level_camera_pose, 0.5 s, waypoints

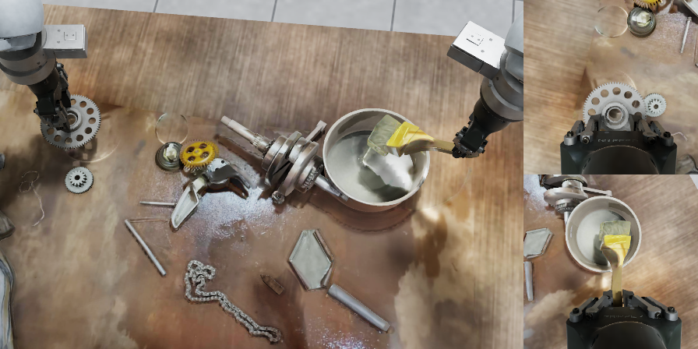R 290 830 351, -3 100 3, 60 -1 80, 16. L -331 946 459, -1 100 -1, 8 -1 -100, 43. Camera 1032, 0 94 35, 100 0 0
R572708338497600503560499580016 L417736365499600499508499400043

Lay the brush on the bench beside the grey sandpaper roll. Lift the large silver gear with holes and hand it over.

R578728304452585522545502590000 L451712356553584490504486401000
